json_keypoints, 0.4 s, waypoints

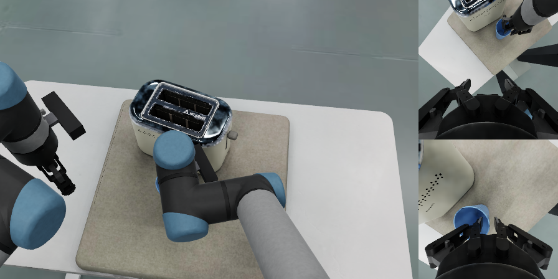R 404 43 95, 8 5 -100, -81 -57 -10, 30. L 329 252 316, 2 0 -100, -65 -76 -1, 85. Camera 15 -94 1064, 50 8 -86, 15 -99 0
{"right": {"points": [395.0, 36.4, 214.5, 424.6, 57.3, 97.5, 384.3, 28.8, 92.7]}, "left": {"points": [326.2, 252.4, 435.7, 294.7, 212.5, 314.9, 362.7, 292.4, 316.4]}}

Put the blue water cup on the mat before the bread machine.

{"right": {"points": [391.3, 33.2, 282.9, 421.6, 54.2, 166.0, 381.3, 25.7, 161.0]}, "left": {"points": [326.2, 252.4, 435.6, 294.7, 212.5, 314.9, 362.7, 292.4, 316.4]}}
